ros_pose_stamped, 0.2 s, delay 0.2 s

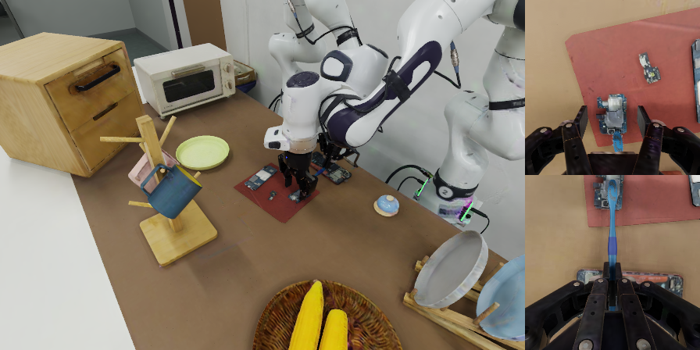R 317 128 55, 39 2 -92, 8 -100 1, 9. L 459 142 34, -3 1 -100, -3 -100 -1, 63. Camera 898 574 638, -44 -60 -67, -80 59 0
right_pose: {position: {x: 0.3169, y: 0.1276, z: 0.0547}, orientation: {x: -0.979, y: -0.042, z: -0.200, w: 0.004}}
right_gripper: {position: 0.0086}
left_pose: {position: {x: 0.4589, y: 0.1417, z: 0.0340}, orientation: {x: -1.000, y: 0.016, z: 0.016, w: 0.003}}
left_gripper: {position: 0.0633}

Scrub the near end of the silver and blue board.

right_pose: {position: {x: 0.3196, y: 0.1330, z: 0.0531}, orientation: {x: -0.979, y: -0.047, z: -0.197, w: 0.008}}
right_gripper: {position: 0.0000}
left_pose: {position: {x: 0.4579, y: 0.1409, z: 0.0134}, orientation: {x: -1.000, y: 0.016, z: 0.000, w: 0.002}}
left_gripper: {position: 0.0632}
